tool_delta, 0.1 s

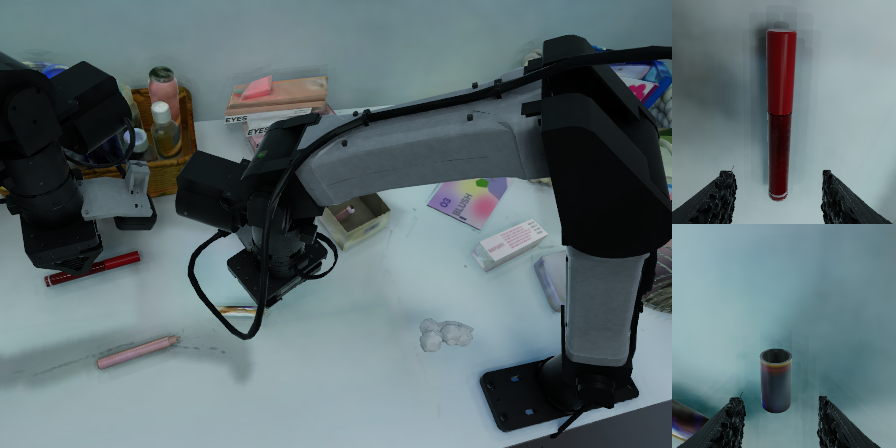R -3 560 286, 1 100 6, 74 -5 67, 38. L -245 523 298, -5 100 -2, 43 1 -90, 44. Camera 574, 11 81 57, 99 -13 0

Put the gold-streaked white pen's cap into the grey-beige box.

R516496501504504501501 L500500500500500500501
